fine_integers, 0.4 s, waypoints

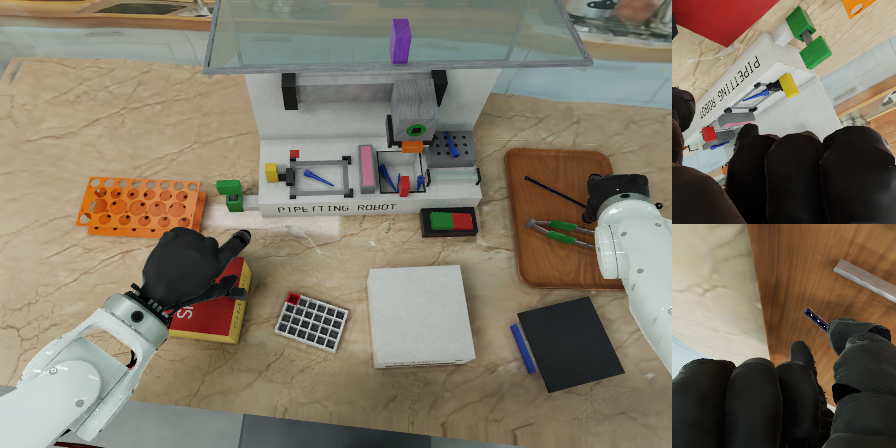R 584 -454 24, 12 -8 -99, -88 45 -15, 23, tips -27 -117 186, -9 -152 198, -24 -119 108, -11 -113 98, 0 -120 88. L 370 181 158, 34 -26 -90, 92 -12 38, 38, tips -49 128 201, -38 170 196, -32 128 106, -16 126 95, -5 130 83. Camera 164 13 777, 41 3 -91, 9 -100 1
58406,-45371,2381,-15989,26208,-2055,2265,-2653,-11667,18645,-912,-15166,19755,-2409,-11892,10833,-1103,-11316,9834,-4,-12018,8831,37015,18058,15793,20701,17420,1313,3846,-4903,12777,20141,-3782,16982,19642,-3210,12802,10556,-1573,12584,9493,-525,13010,8303

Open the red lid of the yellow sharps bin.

58413,-45358,5269,-15993,26219,-2044,2598,-2639,-11679,18641,-903,-15144,19742,-2409,-11892,10832,-1114,-11329,9824,-6,-12023,8829,37027,18050,15820,20703,17421,1312,4068,-4903,12777,20141,-3775,16972,19639,-3211,12802,10556,-1573,12584,9493,-525,13010,8302
